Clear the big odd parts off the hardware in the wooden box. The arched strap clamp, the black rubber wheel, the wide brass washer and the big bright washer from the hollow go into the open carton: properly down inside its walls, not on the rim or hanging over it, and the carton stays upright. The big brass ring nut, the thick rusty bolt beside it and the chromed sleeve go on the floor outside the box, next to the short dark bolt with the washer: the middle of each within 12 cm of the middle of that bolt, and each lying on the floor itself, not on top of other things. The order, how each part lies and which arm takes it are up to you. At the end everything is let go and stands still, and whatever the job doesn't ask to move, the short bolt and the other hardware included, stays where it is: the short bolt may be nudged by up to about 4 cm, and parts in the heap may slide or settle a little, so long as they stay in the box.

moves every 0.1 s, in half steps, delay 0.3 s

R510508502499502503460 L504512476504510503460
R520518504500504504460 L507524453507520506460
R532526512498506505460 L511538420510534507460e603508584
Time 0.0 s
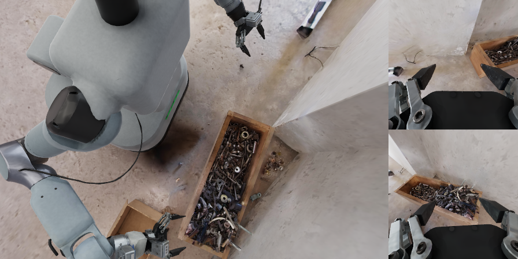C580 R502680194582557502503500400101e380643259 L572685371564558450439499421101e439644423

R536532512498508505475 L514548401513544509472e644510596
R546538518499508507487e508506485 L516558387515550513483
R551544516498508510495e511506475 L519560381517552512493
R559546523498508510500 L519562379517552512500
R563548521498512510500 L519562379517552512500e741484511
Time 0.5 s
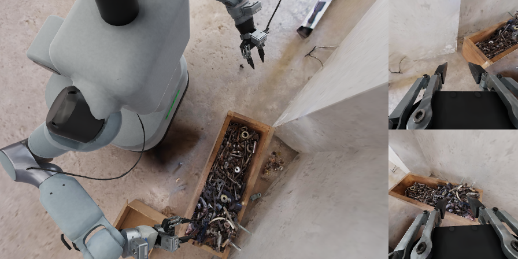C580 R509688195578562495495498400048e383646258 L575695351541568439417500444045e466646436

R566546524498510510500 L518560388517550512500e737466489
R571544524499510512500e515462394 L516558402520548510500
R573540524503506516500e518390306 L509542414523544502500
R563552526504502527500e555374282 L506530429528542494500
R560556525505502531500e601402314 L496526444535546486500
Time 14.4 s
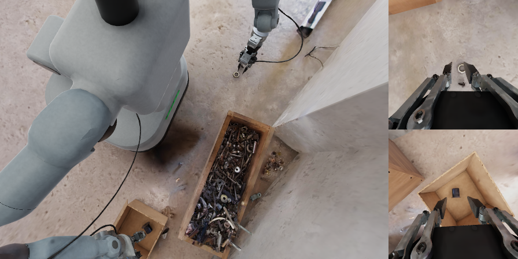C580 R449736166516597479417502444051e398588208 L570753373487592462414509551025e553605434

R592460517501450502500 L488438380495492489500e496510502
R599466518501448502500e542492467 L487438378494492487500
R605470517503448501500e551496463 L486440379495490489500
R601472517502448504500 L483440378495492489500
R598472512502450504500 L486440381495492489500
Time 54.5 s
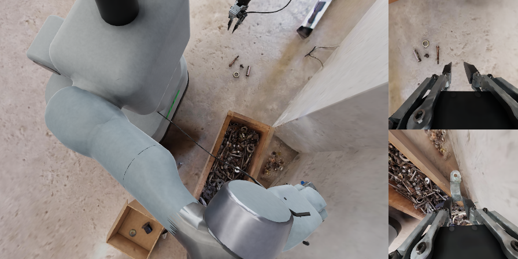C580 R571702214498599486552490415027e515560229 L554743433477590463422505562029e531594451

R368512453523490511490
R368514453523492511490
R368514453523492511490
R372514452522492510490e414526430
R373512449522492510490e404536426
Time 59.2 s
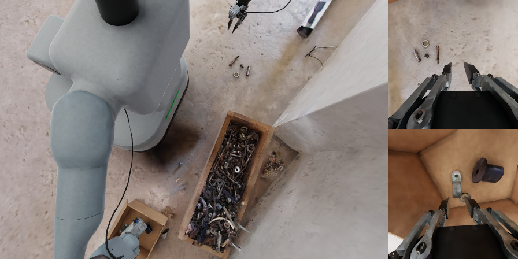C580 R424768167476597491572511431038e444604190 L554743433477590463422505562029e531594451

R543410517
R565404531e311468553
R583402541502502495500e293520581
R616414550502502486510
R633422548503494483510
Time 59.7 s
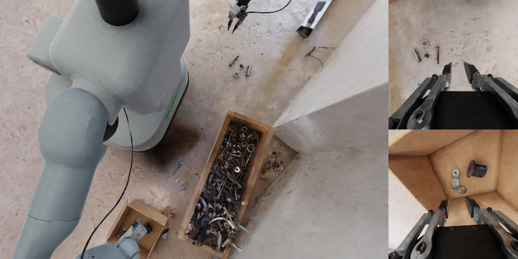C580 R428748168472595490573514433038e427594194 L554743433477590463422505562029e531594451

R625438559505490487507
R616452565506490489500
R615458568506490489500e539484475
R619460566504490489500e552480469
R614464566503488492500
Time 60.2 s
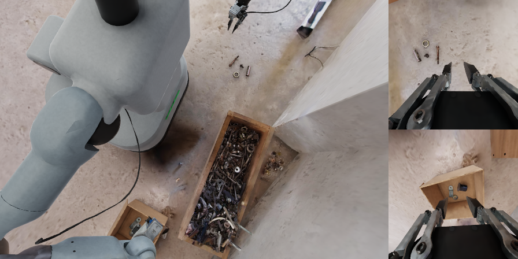C580 R454731181480598492576510436048e406596202 L554743433477590463422505562029e531594451

R612464569505488491500
R614462566504488489500
R614462564504490489500
R616464565505490491500
R616468565503488492500
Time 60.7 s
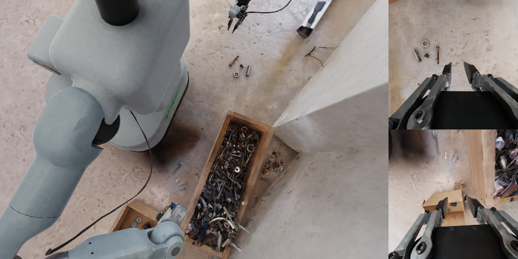C580 R482721198489599495582507443048e420593195 L554743433477590463422505562029e531594451

R614476566502488490500e591504482
R610484570502488490500e617476490
R610494575499490494500
R607496558491488495500
R603502551489486496500
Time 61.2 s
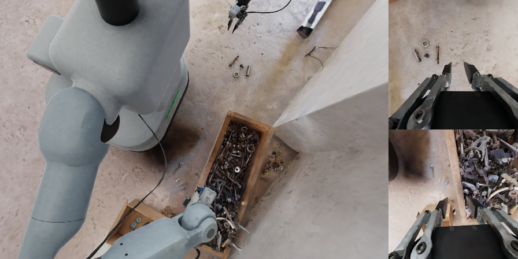C580 R512715217497600499587502451048e447588191 L554743433477590463422505562029e531594451

R601510561491488495500
R606520567493490494500e649484563
R604526566493488494500
R599548557493488494500
R593566554493490494500e608546571
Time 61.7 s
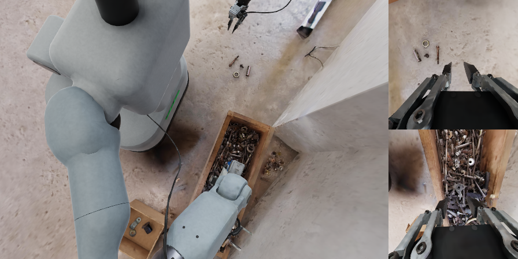C580 R539716235501600493591496460048e487578200 L554743433477590463422505562029e531594451

R570592531496494497500e591558568
R552606511
R521602488
R512586488
R508558488e524532528
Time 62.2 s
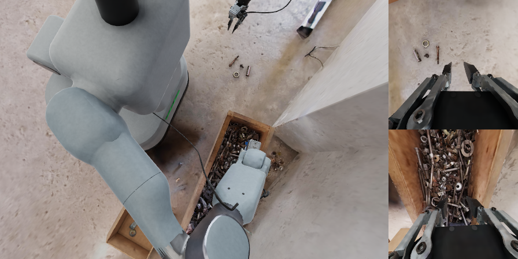C580 R559735247505599490594492468048e512587215 L554743433477590463422505562029e531594451

R505538491e523514527
R505514491
R501504493
hold
hold
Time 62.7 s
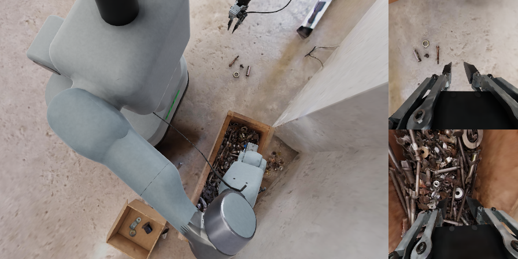C580 R561748245505599490594492467048e518598221 L554743433477590463422505562029e531594451

R502504499
R502510499
R502510499
R502510499e513500518
R504510500499502498500e516498519
R505508497
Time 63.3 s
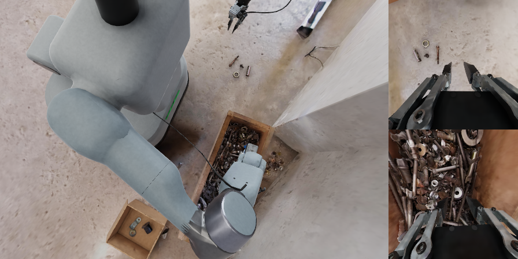C580 R561750245505599490594492467048e519599222 L554743433477590463422505562029e531594451

R505508496
R502512499
R500510500
R501510497
R501510497e508504512
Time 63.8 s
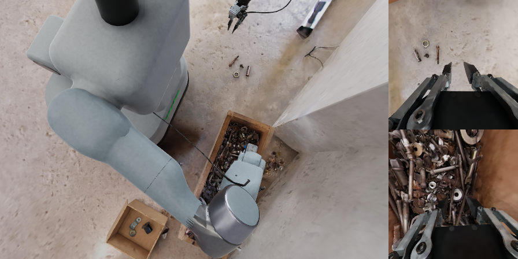C580 R562752245506599490594491466048e521599225 L554743433477590463422505562029e531594451

R499510498e509502514
R501508497
R503508496
R499510498
R500512500
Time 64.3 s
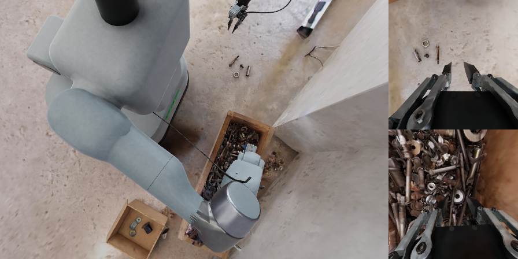C580 R562755245506599490594491466048e522601226 L554743433477590463422505562029e531594451

R501512497
R501510497
R499510498
R500510500
R500500500
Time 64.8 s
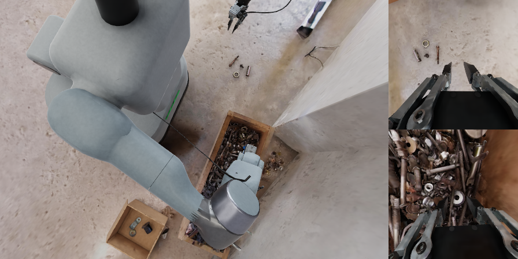C580 R562757244506599490593491466048e522603227 L554743433477590463422505562029e531594451

hold
R500500500
R499498498
R497496499
R497496499
hold
R501498497500500500474
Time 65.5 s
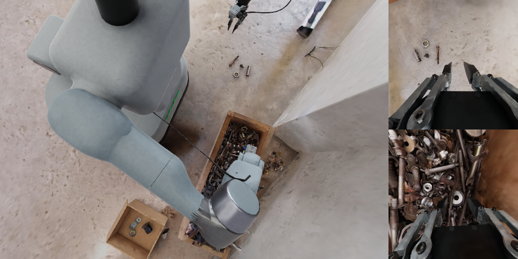C580 R562757244506599490594491466049e522603227 L554743433477590463422505562029e531594451

R501498497500500500474
R502498499500500500483
R502498499500500500486
R500500500500500500486
R500500500500500500486
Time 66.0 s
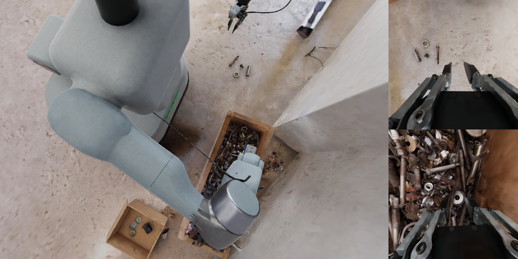C580 R562757244506599490594491466038e522602227 L554743433477590463422505562029e531594451

R500496500
R498492501
R499486503
R497482504
R496464506
R495448509
R497428512
R493414514
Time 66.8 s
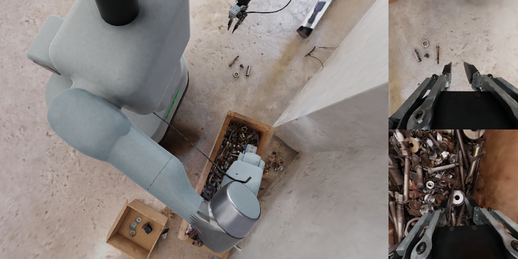C580 R561752244506599489594491466038e521597225 L554743433477590463422505562029e531594451

R493418514
R492428515
R492462512
R497488508e504484509
R497500504e507494510
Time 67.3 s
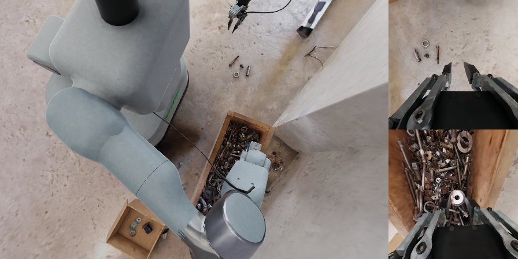C580 R560734246506599489594491466038e519585222 L554743433477590463422505562029e531594451

hold
hold
hold
R500474500
R499448498
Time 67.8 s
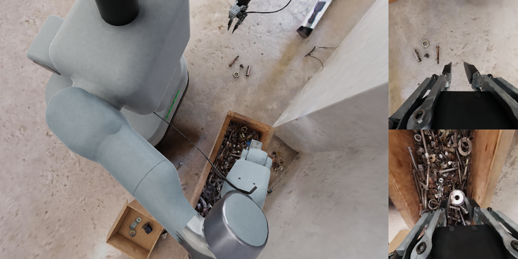C580 R560732247506599490594491466038e518578223 L554743433477590463422505562029e531594451

R493416494
R486398493e469402504
R457402474506502504490e449396495
R429414451511500508490
R401458429512502512490
R393492426515502513490
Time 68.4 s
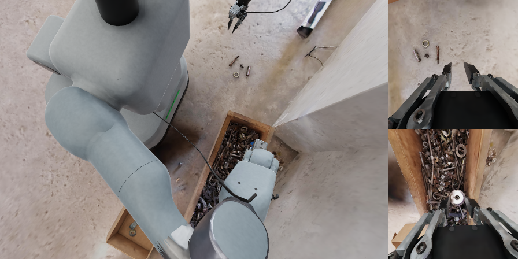C580 R557712245506600492594492466038e510565220 L554743433477590463422505562029e531594451

R380516423517504517490
R387520423516504515490
R391522423515504513490
R392522420512504512490e423524448
R392522420512504512490e419530449
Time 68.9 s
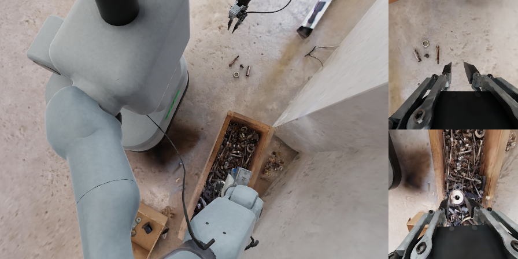C580 R530709226494600506593508465038e491556209 L554743433477590463422505562029e531594451

R394524424515504513490
R397522420515504513490
R393524417515504513490e426544464
R391526416513504514490e419554463
R394526419514506511490
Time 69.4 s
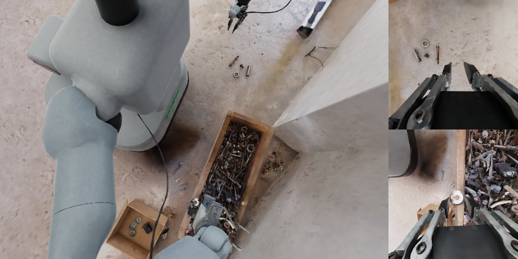C580 R503714208483597520591523466038e474563199 L554743433477590463422505562029e531594451

R400532418514504511490
R394540415513504514490
R398550413501504506490e450564482
R404556412488504499490e425552486
R411564427477506489490
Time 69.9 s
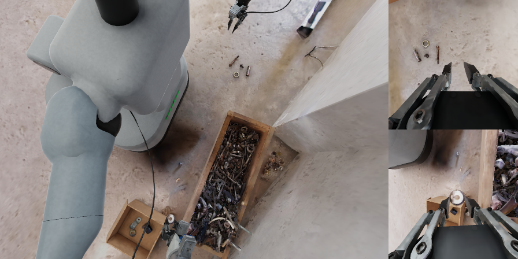C580 R475722189473590534587538469038e458575192 L554743433477590463422505562029e531594451

R420570427467506482490
R417576439467506482490
R419580440467506482490e411544508
R419584440467506482490e437550507
R420584438467508482490
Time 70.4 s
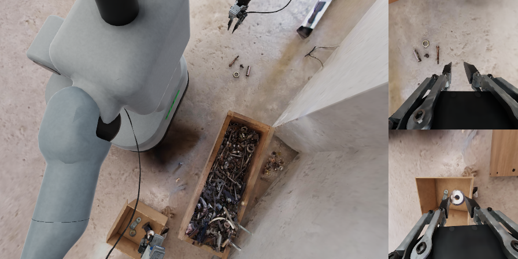C580 R453739167484598513589520459038e444586190 L554743433477590463422505562029e531594451

R436586448474502488490
R444590464482500495490
R468578484491500500490
R479564497e532570507
R492546497e517552508
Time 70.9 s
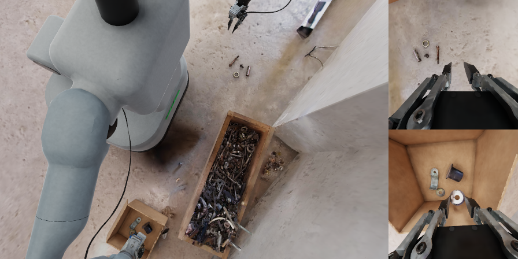C580 R438761153499599488588495453038e440599190 L554743433477590463422505562029e531594451

R497534495
R497516495
R499504498
hold
hold
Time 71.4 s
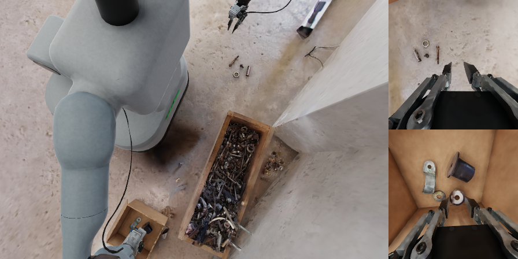C580 R435772153498599487588495453038e448612191 L554743433477590463422505562029e531594451

R499500498500500500514
R499500498500500500513
R500500500500500500510
hold
hold
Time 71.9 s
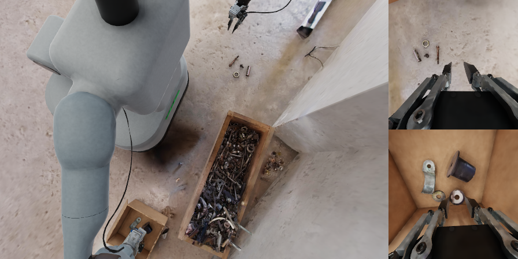C580 R435772152498599486588495453048e448612191 L554743433477590463422505562029e531594451

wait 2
R500476500
R500452500
R498424496
R502408499
R507396497e322426539
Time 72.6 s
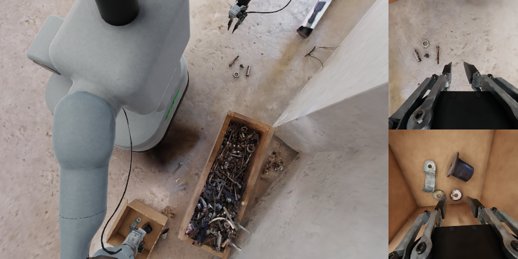C580 R435767152498599486589495454050e440607192 L554743433477590463422505562029e531594451

R515392500e268474584
R530402493498506492500
R541416494499504489500
R530438493499500494500
R514458496
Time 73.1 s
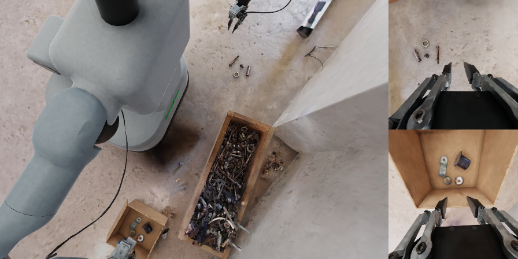C580 R431742151495599487588498453050e408594201 L554743433477590463422505562029e531594451

R505480502
R503494501e502492499
Re506492495
hold
hold
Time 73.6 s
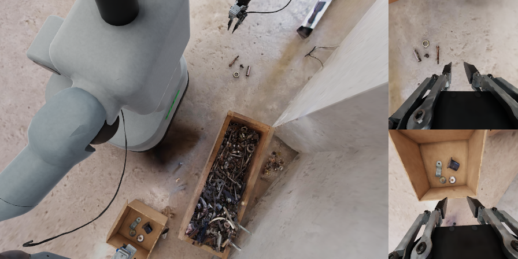C580 R435733150498599486588495453050e396595209 L554743433477590463422505562029e531594451

hold
hold
hold
hold
hold
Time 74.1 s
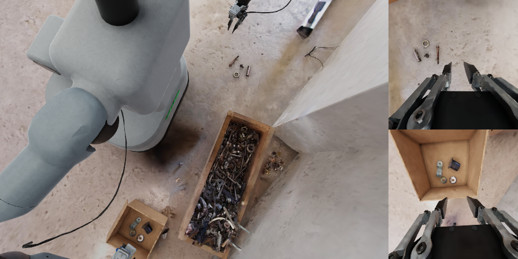C580 R435733150498599486588496453050e396594208 L554743433477590463422505562029e531594451

hold
hold
hold
hold
hold
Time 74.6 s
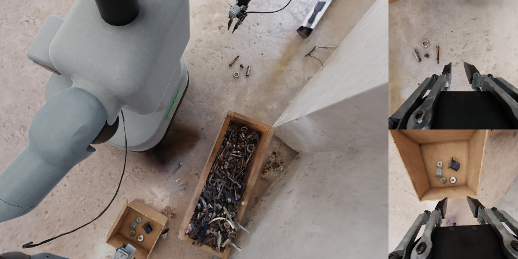C580 R435733150498599486588496453050e396594208 L554743433477590463422505562029e531594451

hold
hold
hold
hold
hold
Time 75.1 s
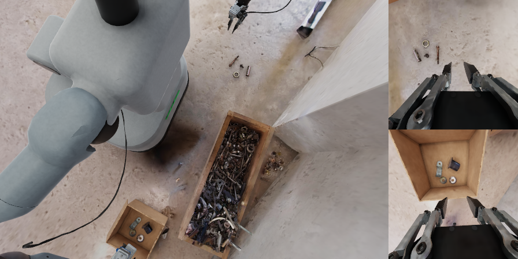C580 R435733150498599486588496453050e396594208 L554743433477590463422505562029e531594451

done
